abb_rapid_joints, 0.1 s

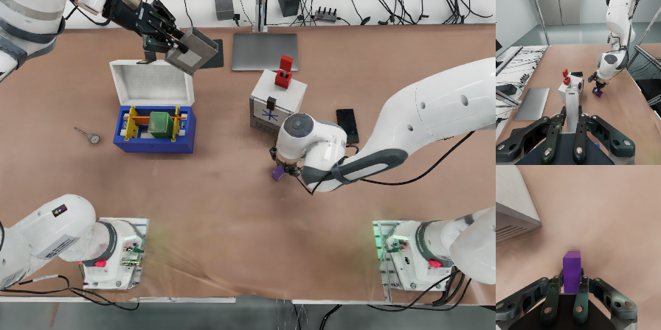R joints 29 22 27 -133 -24 151 121, 263 -81 44, -1 1 -100, -70 -71 1, 31. L joints 40 -21 -49 -118 -62 102 98, 464 205 450, -1 -71 -71, -100 1 0, 25. Camera -16 32 933, 31 2 -95, 0 -100 -2
T_ROB_R: MoveAbsJ [29.2,22.0,27.1,-132.9,-23.5,151.1,120.6], vmax, fine, tool0;
T_ROB_R: g_MoveTo 31.3;
T_ROB_L: MoveAbsJ [40.1,-20.6,-49.1,-118.3,-62.0,102.3,98.3], vmax, fine, tool0;
T_ROB_L: g_MoveTo 25.2;

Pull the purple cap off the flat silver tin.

T_ROB_R: MoveAbsJ [29.9,21.2,26.3,-134.0,-24.7,151.4,122.0], vmax, fine, tool0;
T_ROB_R: g_MoveTo 0.1;
T_ROB_L: g_MoveTo 0.0;
